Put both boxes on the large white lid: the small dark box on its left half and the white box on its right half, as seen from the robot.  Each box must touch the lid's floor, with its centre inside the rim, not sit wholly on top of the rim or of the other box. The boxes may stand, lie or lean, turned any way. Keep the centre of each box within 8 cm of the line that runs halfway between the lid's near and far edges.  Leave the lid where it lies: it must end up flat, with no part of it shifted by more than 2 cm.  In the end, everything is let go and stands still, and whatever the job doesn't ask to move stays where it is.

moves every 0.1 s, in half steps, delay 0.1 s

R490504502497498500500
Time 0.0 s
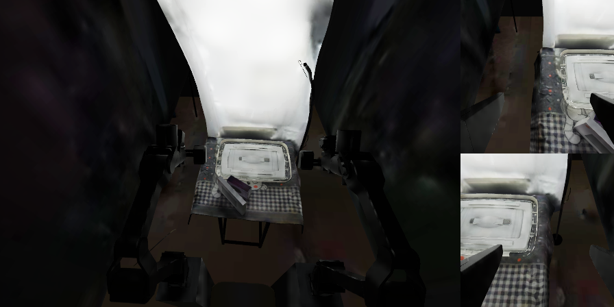C548 R577638365503566575600501496087 L454635373504563578600500495087

R462520509494488500500
R426536514489478501500
R390554514484468499500
R363566505479460497500
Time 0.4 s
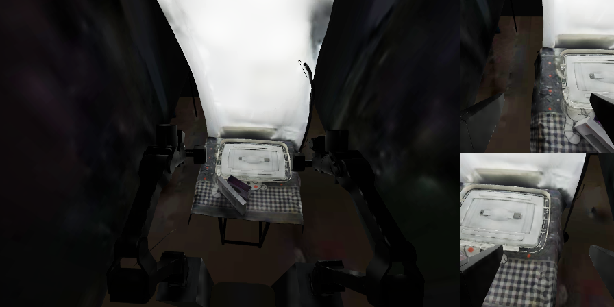C548 R566643367494570571600501507086 L454635373504563578600500495087

R344578491476454494500
R333584473476452491500
R335586453477452490500
R345582435478454488500
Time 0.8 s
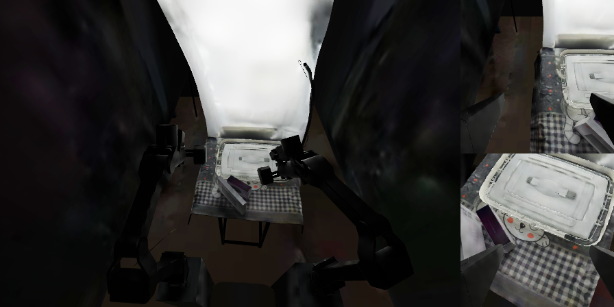C548 R535659363477581554592500538086 L454635373504563578600500495087

R366576427481458488500
R389564429485464489500
R419550440490472491500
R454528461494484495500
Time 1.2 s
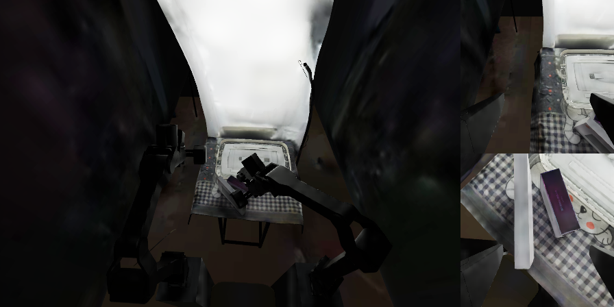C548 R510673349471589536578500562086 L454635373504563578600500495087

R484512485497494497500
hold
hold
hold
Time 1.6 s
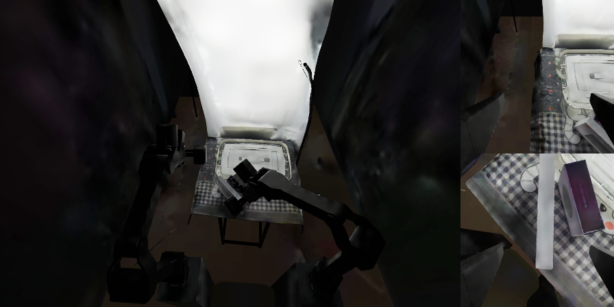C548 R506675345471590533575500566086 L454635373504563578600500495087

hold
R497504503500504500468
R495508506500508500468
R495518506500506500482
R496524504
R497526503
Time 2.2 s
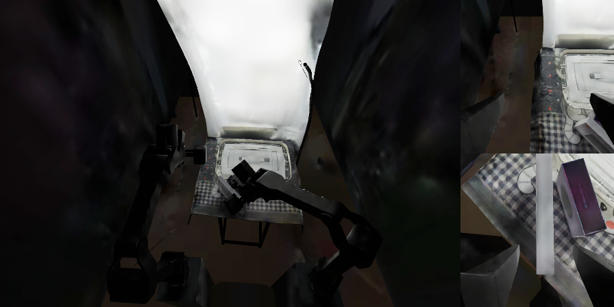C548 R506678346473590534578500563054 L454635373504563578600500495087

R497524503
R497522503
R497520503
R499516501
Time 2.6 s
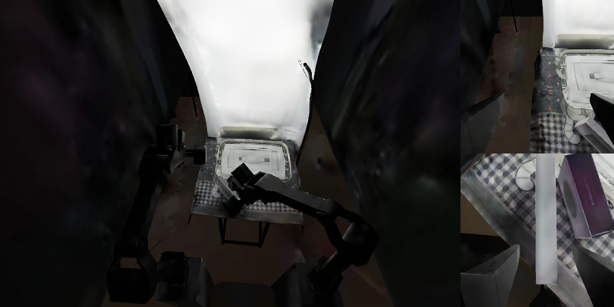C548 R505682347473590534578500563053 L454635373504563578600500495087

R499512501
R499512501
R499514501
R499514501
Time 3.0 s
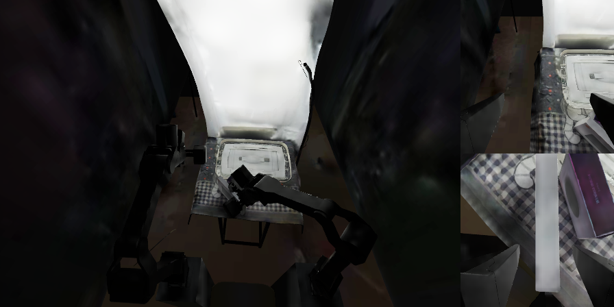C548 R505685347473590534578500563053 L454635373504563578600500495087

R499512501
R499510501
R500510500
R499510501
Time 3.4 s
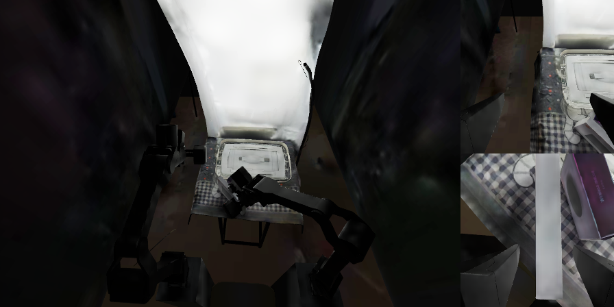C548 R505687347473590534578500563053 L454635373504563578600500495087

R499510501
R500510500
R500510500
R500512500
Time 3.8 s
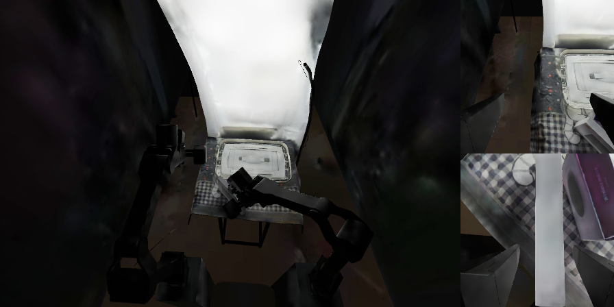C548 R505689347473590534578500563053 L454635373504563578600500495087

R499510501
R499510501
R500508500
R501506499
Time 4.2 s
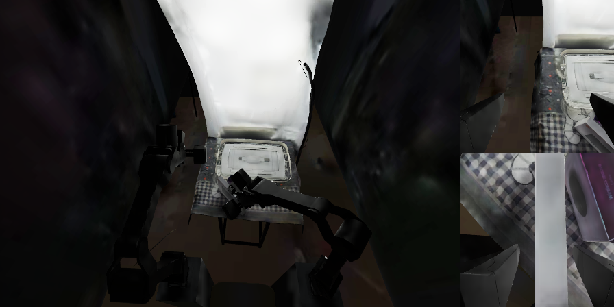C548 R504691347473590534578500563053 L454635373504563578600500495087

hold
hold
hold
R500502500500500500460
R499500501500500500460
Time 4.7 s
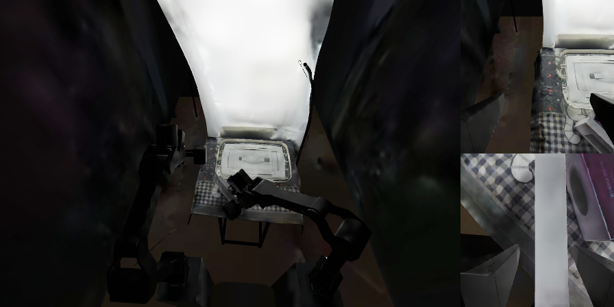C548 R505691347473590534578500563046 L454635373504563578600500495087

R500500500500500500462
R500500500500500500482
R500500500500500500485
R500500500500500500485
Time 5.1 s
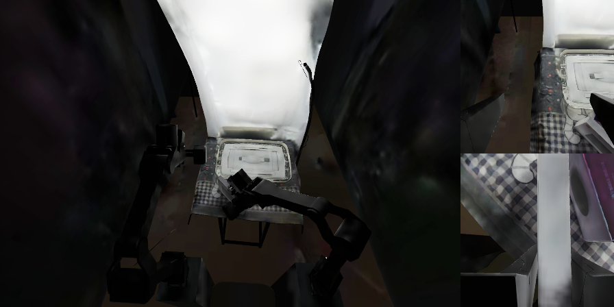C548 R504691347473590534578500563016 L454635373504563578600500495087

R500500500500500500485
R500488500
R500476500
R499468501
R497466503
R499468501
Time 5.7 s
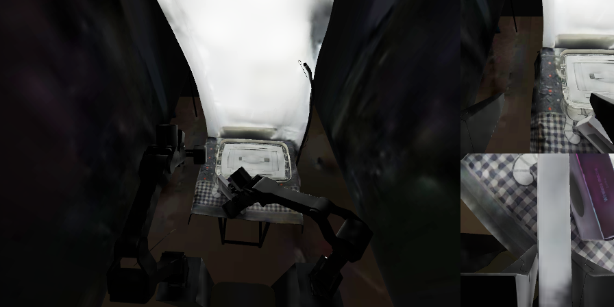C548 R505687347473590533578500563016 L454635373504563578600500495087

R499468501
R499466501
R499464501
R499464501
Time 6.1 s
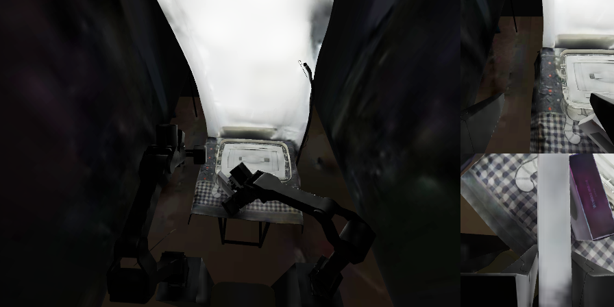C548 R505682347473590533578500563016 L454635373504563578600500495087

R499468501
R500468500
R500468500
R499466501
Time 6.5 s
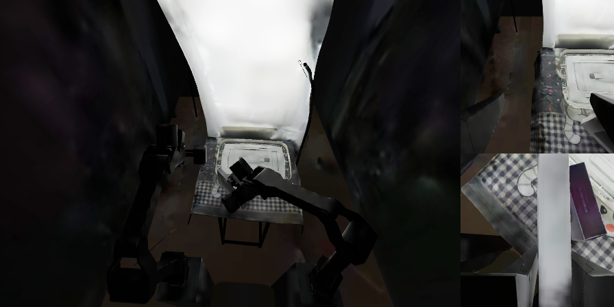C548 R505676348473590533578500563016 L454635373504563578600500495087

R499466501
R499466501
R499466501
R499466501
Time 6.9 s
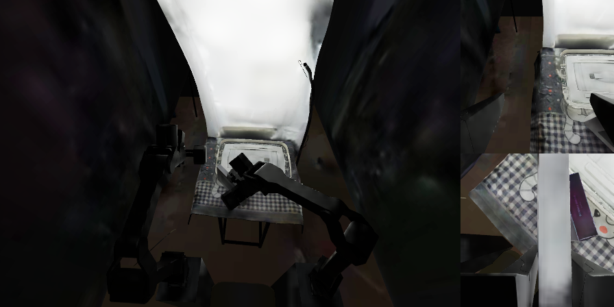C548 R504670348473590533578500563016 L454635373504563578600500495087

R500466500
R500466500
R500470500
R499480501
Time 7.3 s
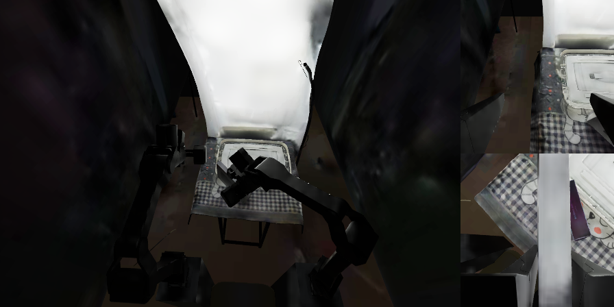C548 R504664348473590533578500563016 L454635373504563578600500495087

R499492501
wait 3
R497496500
hold
hold
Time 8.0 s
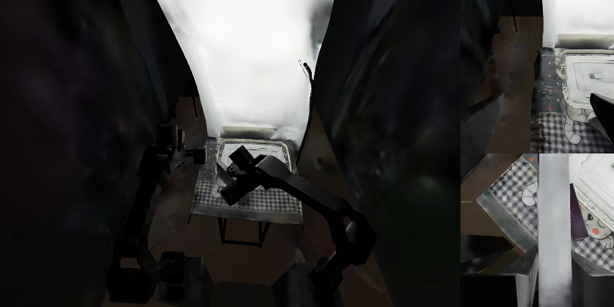C548 R504662348473590534578500563016 L454635373504563578600500495087

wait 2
R506504514500504500490
R525512550500514500490
R550522597499526499490
R582534633499536499490
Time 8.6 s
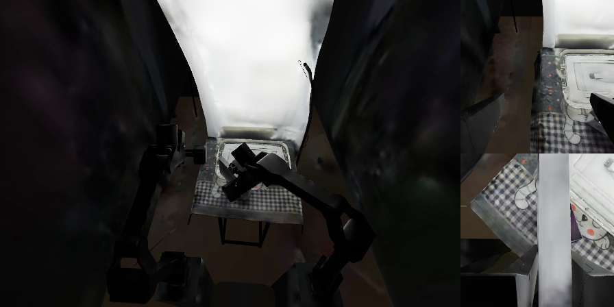C548 R507664354475590535581500558016 L454635373504563578600500495087

R612544650499542499490
R638552652499544499490
R653554638497542500490
R653552614499540499490
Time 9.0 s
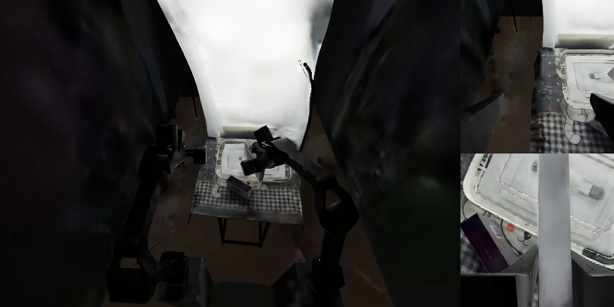C548 R531674384487591539595499532016 L454635373504563578600500495087

R629544581499532499490
R580528546500518500490
R532510518500506500490
R504502504
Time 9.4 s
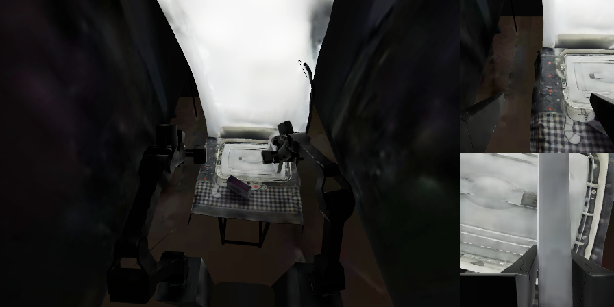C548 R553682398495592540599499513016 L454635373504563578600500495087

hold
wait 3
R499504501
R500510503
R499512501
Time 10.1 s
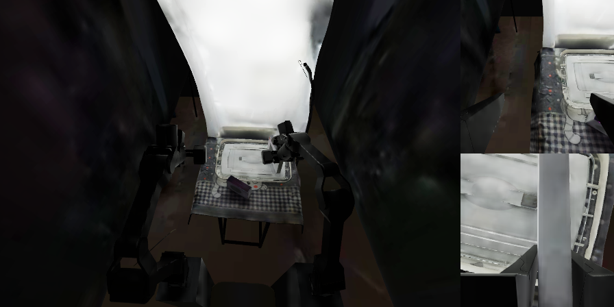C548 R553682398495592540599499514016 L454635373504563578600500495087

R499512501
R499510501
R500510503
R501510501
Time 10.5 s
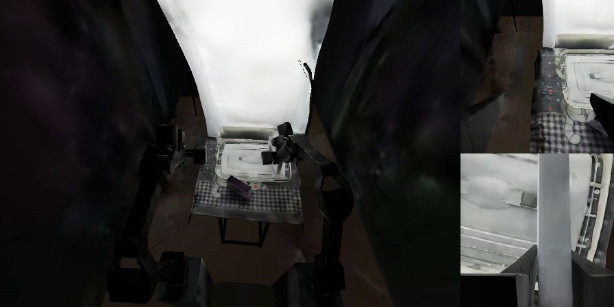C548 R553684398495592540599499514016 L454635373504563578600500495087

R501508501
R499510501
R499510501
R499510501
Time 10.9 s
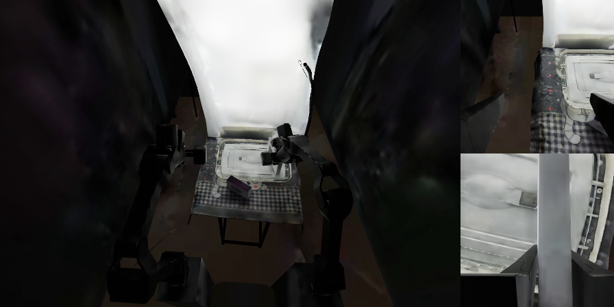C548 R553686399495592540599499514016 L454635373504563578600500495087

R501510501
R501508501
R499510501
R499508501
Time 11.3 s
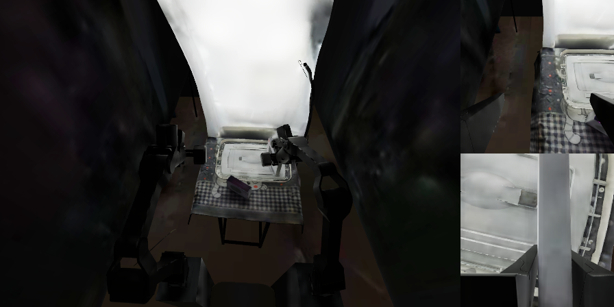C548 R553687399495591540599499514016 L454635373504563578600500495087

R500506500
R501506499
R500506497
R500506497
R500506497
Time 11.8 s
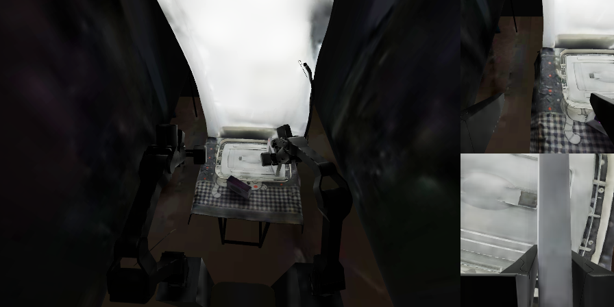C548 R553688399495591541599499514016 L454635373504563578600500495087

R501504499
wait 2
R500500500500500500540
R501500499500502500540
R500500500499500501540
R499490501501500501540
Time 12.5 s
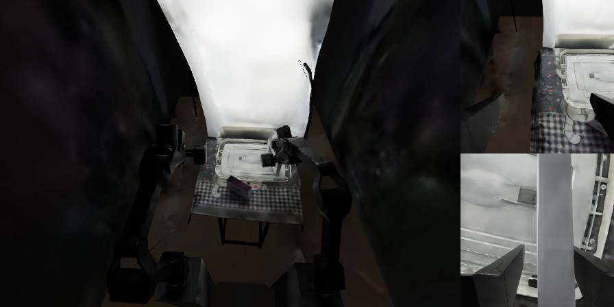C548 R553689399495592540599499514053 L454635373504563578600500495087

R501480499501500501524
R501472493500500500513
R501466490
R502464491
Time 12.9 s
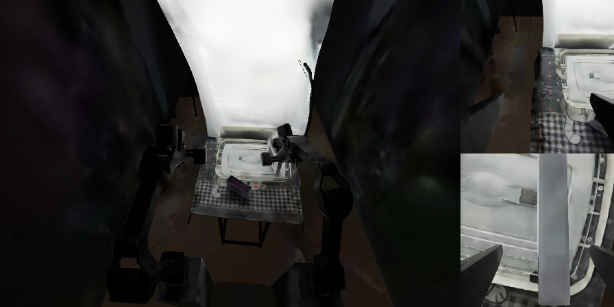C548 R553686398495592539599500514086 L454635373504563578600500495087

R502466491
R501466490
R501466490
R501476496
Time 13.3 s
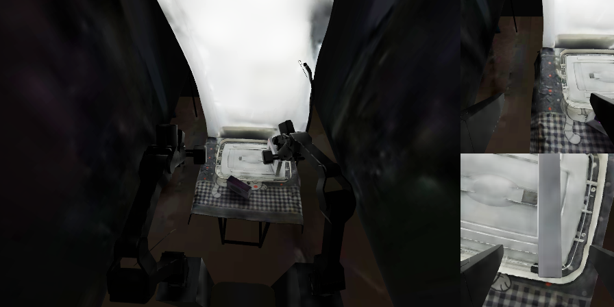C548 R553680396495592539599500514085 L454635373504563578600500495087

R501476496
R501472493
R501466490
R501466490
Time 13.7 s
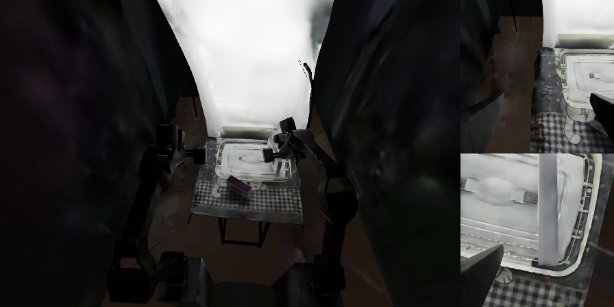C548 R553675395495592539599500514085 L454635373504563578600500495087

R502466491
R502466491
R502466491
R503476494
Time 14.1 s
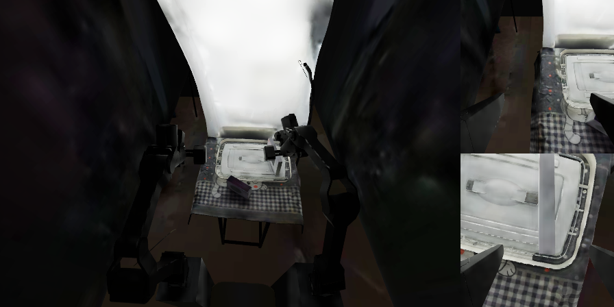C548 R553670393495592539599500514085 L454635373504563578600500495087

R503486497
R501494499
R500496500
R501494501
R501496501
R500496500
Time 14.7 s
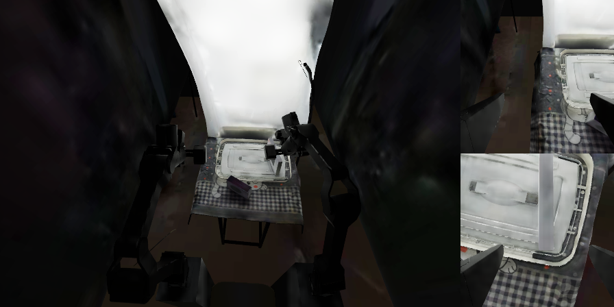C548 R553668393495592540599500514085 L454635373504563578600500495087

hold
hold
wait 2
R490500499501498501500
R470506494504488501500
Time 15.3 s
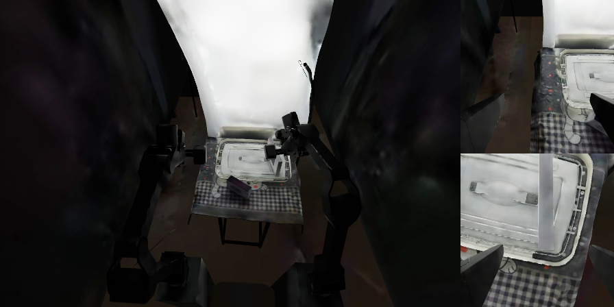C548 R553668393494592540599500514085 L454635373504563578600500495087

R441510487509474505500
R417518476512460508500
R403520464516452509500
R393524451518448510500
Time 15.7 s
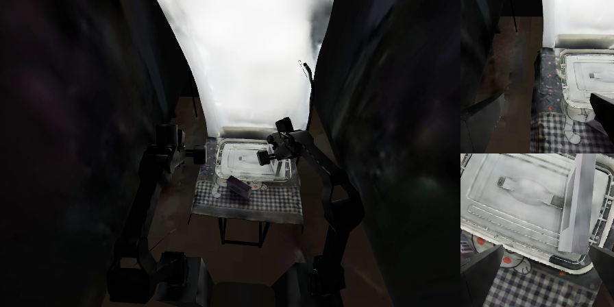C548 R541670389482588544594502533085 L454635373504563578600500495087

R392522440519446512500
R400522431520446510500
R413522429519448509500
R430518434517456508500
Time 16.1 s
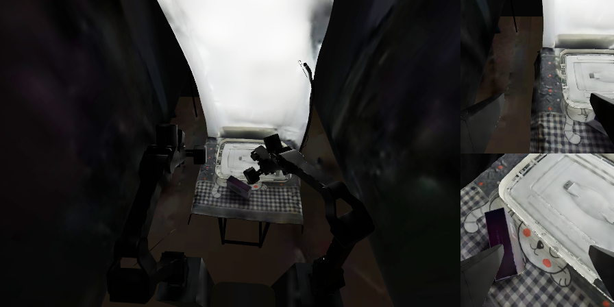C548 R521674376459580544575503566085 L454635373504563578600500495087

R449512446513466506500
R469506466509480505500
R487502485503492503500
R497502497
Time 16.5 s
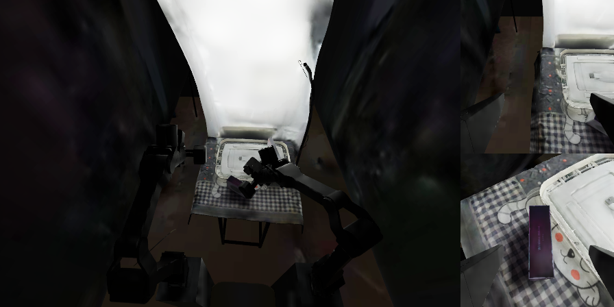C548 R512677367447575540560500580085 L454635373504563578600500495087

hold
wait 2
R496512502
R493522505
R490528505
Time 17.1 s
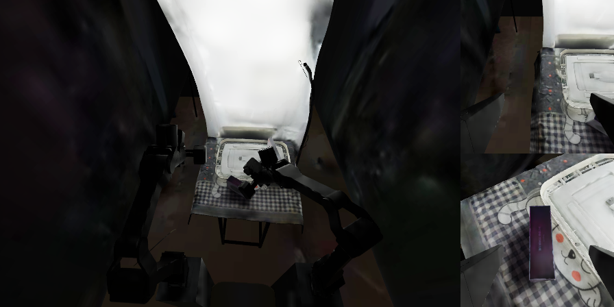C548 R512678367446574540560500580085 L454635373504563578600500495087

R490530505
R490528505
R492528503
R492528503
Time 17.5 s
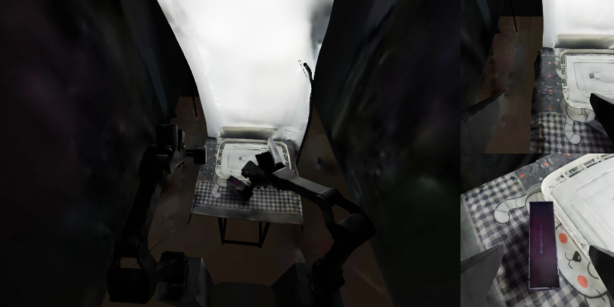C548 R510683368447574540560500580085 L454635373504563578600500495087

R493526502
R496524502
R499522501
R496520502
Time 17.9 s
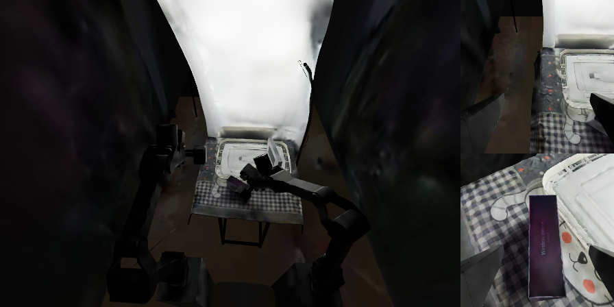C548 R509688368447574540560500580085 L454635373504563578600500495087

R496518502
R497518500
R500516500
R500514500
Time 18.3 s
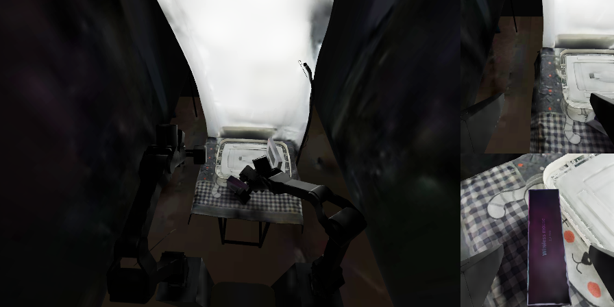C548 R508691369447574540560500580085 L454635373504563578600500495087

R499512501
R497510500
R499510501
R500510500
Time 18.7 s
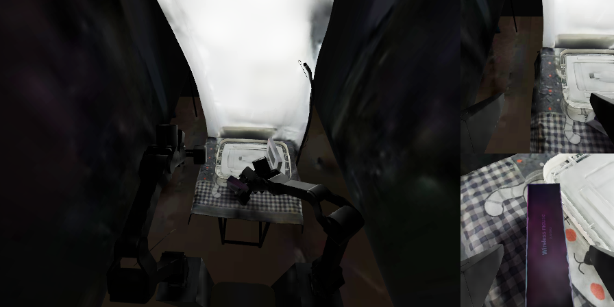C548 R508694369447574540560500580085 L454635373504563578600500495087

R500510500
R499510499
R497510500
R499510501
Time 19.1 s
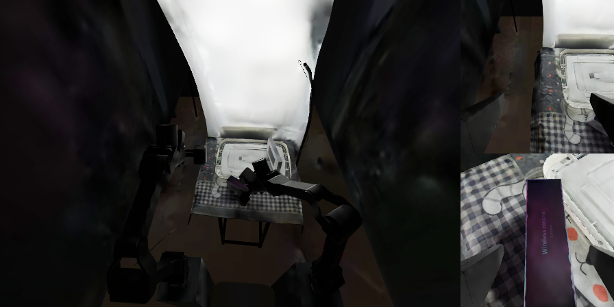C548 R508695369447574540560500580085 L454635373504563578600500495087

R499510501
R500510500
R500512500
R500508500
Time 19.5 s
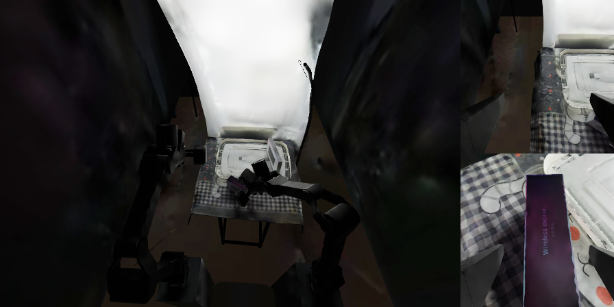C548 R508697369447574540560500580085 L454635373504563578600500495087

R500504500
hold
hold
hold
R500500500500498500460
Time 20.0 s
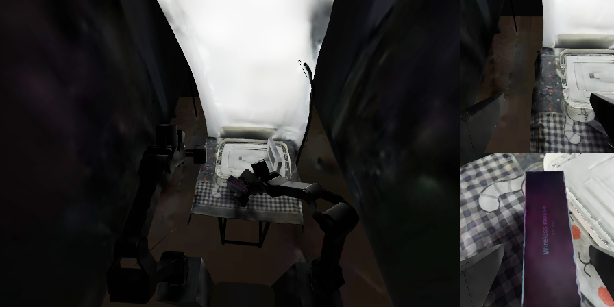C548 R508698369447574540560500580085 L454635373504563578600500495087

R500500500500498500460
R499500499500500500460
R499500499500500500460
R500500500500500500466
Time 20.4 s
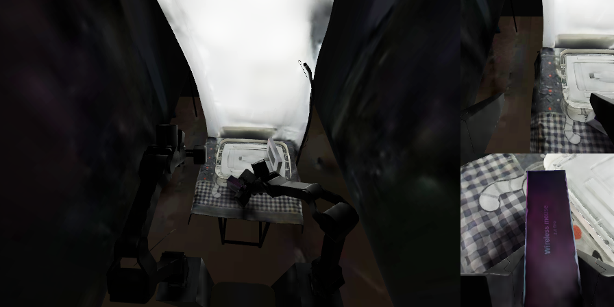C548 R508698369446574540560500580033 L454635373504563578600500495087

R501500501500500500469
R500500500500500500470
R501498501500500500470
R500488500
R500476500
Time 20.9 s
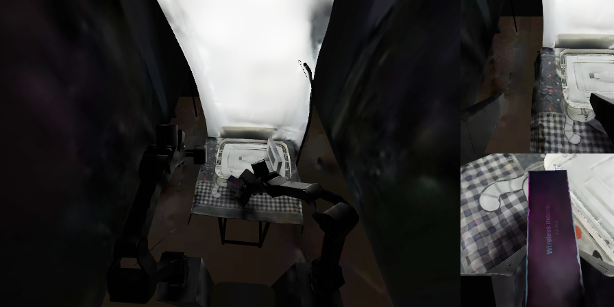C548 R508698369447575540560500580031 L454635373504563578600500495087

R500470500
R500468500
R500468500
R500468500
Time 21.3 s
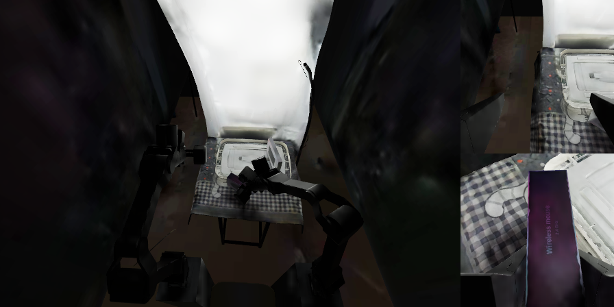C548 R508692369447575539560501580031 L454635373504563578600500495087

R500468500
R500472500
R500482500
R500492500
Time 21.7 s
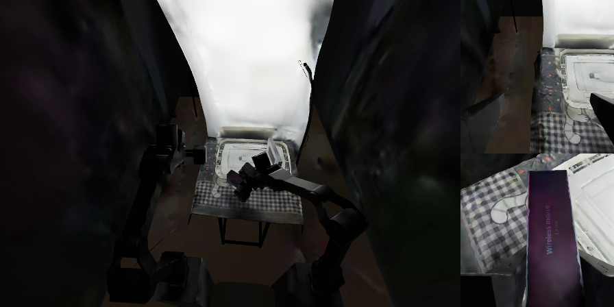C548 R508687369447575539560500580031 L454635373504563578600500495087

hold
hold
R499498507501502501490
R496494529500510500490
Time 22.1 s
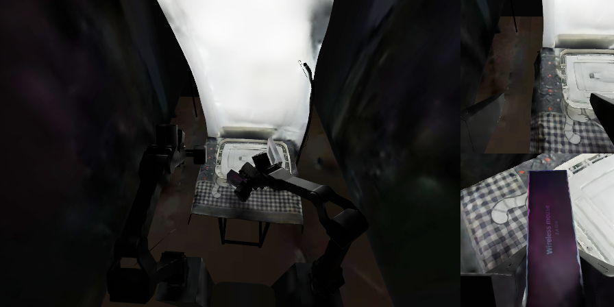C548 R508687369447575540560500580031 L454635373504563578600500495087

R493496553499518499490
R492494577497528497490
R492496590496534499490
R492500598496538499490
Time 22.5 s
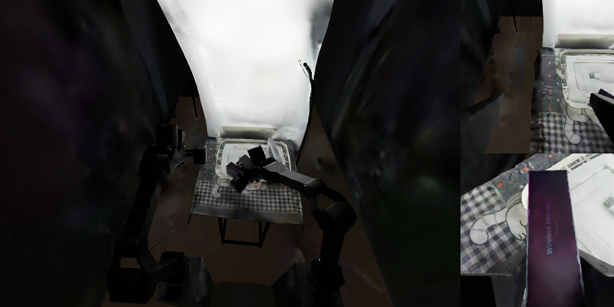C548 R506686381454576546571500571031 L454635373504563578600500495087

R494502599497540500490
R496504594499540499490
R501506585500538500490
R502508569500532500490
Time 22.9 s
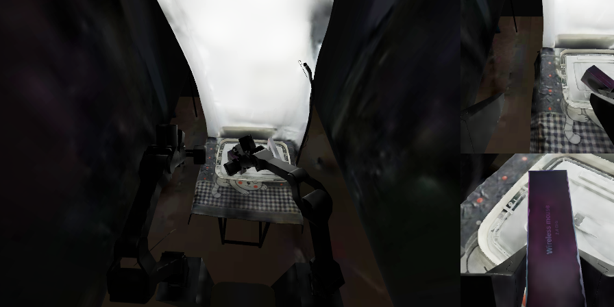C548 R505687400469577556587500549031 L454635373504563578600500495087

R502508551501524501490
R503504530501514501490
R501502511
hold
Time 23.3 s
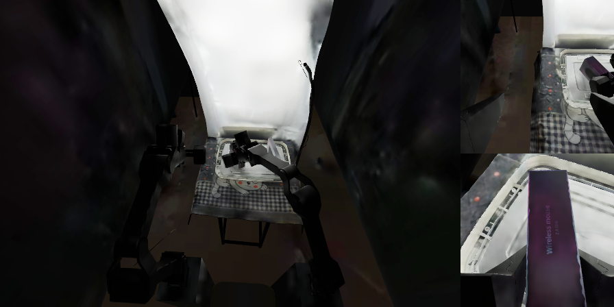C548 R505689409477577560593500536031 L454635373504563578600500495087

hold
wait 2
R501506501
R499512501
R499512501
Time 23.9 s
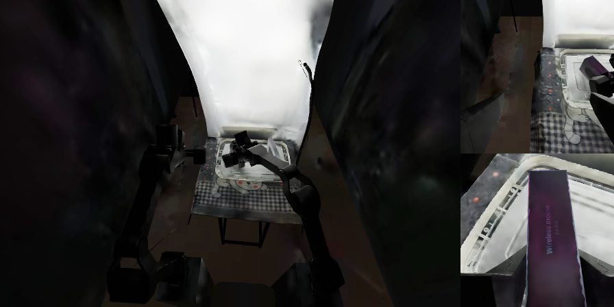C548 R505689410477577560593500536031 L454635373504563578600500495087

R499512501
R499510501
R499510501
R500508503
